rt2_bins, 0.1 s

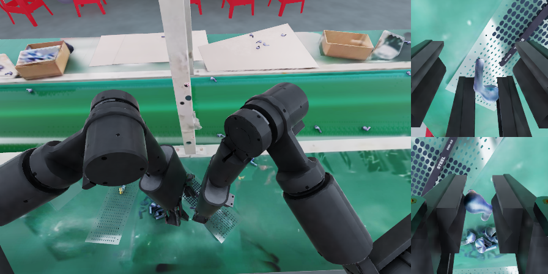R 463 -27 89, 4 19 -98, -98 22 0, 17. L 466 9 91, -5 -19 -98, 97 -23 0, 47. Base. Camera 308 -45 613, 58 1 -81, 1 -100 -1

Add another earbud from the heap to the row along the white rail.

0 128 128 128 128 128 128 212 129 130 132 128 128 128 0 128 128 128
